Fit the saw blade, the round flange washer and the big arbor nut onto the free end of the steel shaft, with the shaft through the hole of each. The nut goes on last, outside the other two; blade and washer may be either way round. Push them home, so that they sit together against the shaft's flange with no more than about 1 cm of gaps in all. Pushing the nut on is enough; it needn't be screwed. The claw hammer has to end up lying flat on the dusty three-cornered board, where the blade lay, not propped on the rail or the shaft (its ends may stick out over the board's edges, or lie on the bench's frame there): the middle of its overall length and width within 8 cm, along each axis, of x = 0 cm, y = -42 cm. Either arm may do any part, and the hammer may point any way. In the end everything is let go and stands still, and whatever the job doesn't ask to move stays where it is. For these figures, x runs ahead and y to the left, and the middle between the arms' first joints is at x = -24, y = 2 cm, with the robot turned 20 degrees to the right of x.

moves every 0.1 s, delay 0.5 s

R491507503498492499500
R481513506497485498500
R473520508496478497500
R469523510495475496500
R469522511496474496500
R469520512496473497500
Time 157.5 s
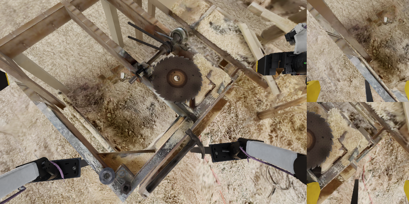C573 R608609315497589546600499510094 L384609296493588547599502511094

R469520511496473497494
R468520511496473498494
R467521509496472498495
R467521508496472498500
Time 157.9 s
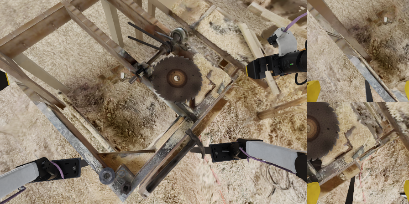C573 R599616317491592539595496531094 L384609296493588547599502511094

R467522508495472498500
R467522508495472498500
R467522508495472498500
R467519508496472498500
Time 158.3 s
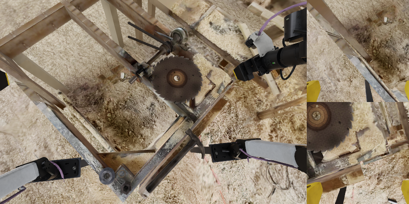C573 R592622320487594532585494552089 L384609296493588547599502511094

R467516509497472499495
R466514509497472499495
R467515508496472499500
R467516507495472499500
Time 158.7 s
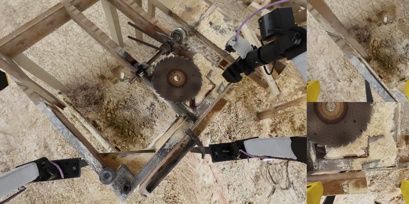C573 R581631323483596521566495575087 L384609296493588547599502511094

R467517505494472499500
R468518503493472499500
R468518501493472498495
R469518500492472498495
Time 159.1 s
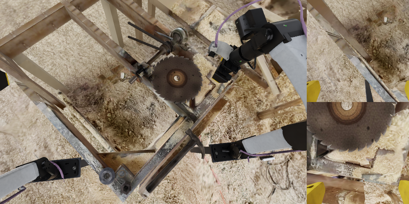C573 R573636326483598513547496588083 L384609296493588547599502511094

R470518499492472497500
R472519499491473497500
R474520497492473497500
R476521496492472497500
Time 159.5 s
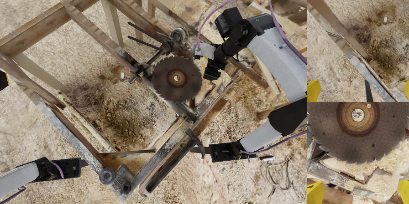C573 R562643331484599505519499598081 L384609296493588547599502511094

R481524492492472496500
R486526490492472495500
R496529486491473494500
R502528485491476494500
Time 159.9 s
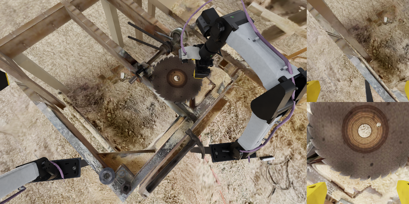C573 R552650335486599497493502600078 L384609296493588547599502511094

R506524486491479494500
R507522486492482494500
R507521484491485494500
R507519484492487495500
